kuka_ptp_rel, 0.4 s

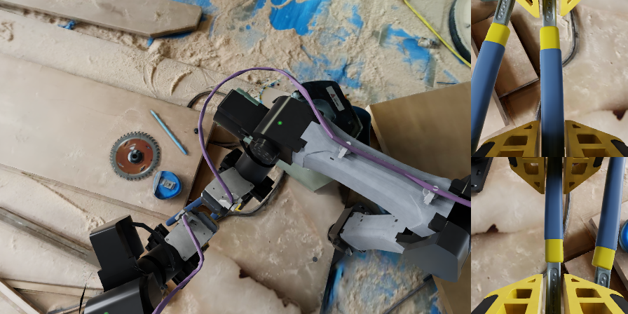R joints 16 83 72 -73 -40 -81, 222 -36 176, -10 64 -76, 99 17 0, 10. L joints -16 70 55 -59 34 61, 208 55 162, 8 -60 -80, -99 -14 1, 13. Camera 152 1 769, 21 -16 -96, -62 -78 0

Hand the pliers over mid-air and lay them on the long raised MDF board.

R: PTP_REL {A1 -0.13, A2 0.00, A3 0.46, A4 -0.64, A5 -0.31, A6 0.13}
R: GRIP(25.0)
L: PTP_REL {A1 -0.04, A2 -0.05, A3 -0.11, A4 0.15, A5 -0.13, A6 -0.05}
L: GRIP(0.0)
